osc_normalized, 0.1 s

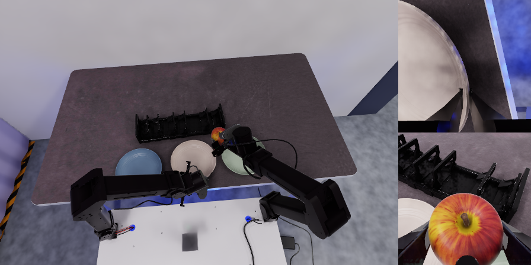R 304 -155 128, 74 43 -52, 50 -87 0, 68. L 159 -6 35, 45 -12 -88, -84 27 -47, 9. Camera -161 -45 941, 52 -3 -86, -10 -99 -3

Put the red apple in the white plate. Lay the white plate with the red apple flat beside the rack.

[-0.024, 0.052, -0.006, -0.001, 0.000, 0.034, 0.39, 0.000, 0.000, 0.000, -0.002, -0.005, -0.009, 0.49]
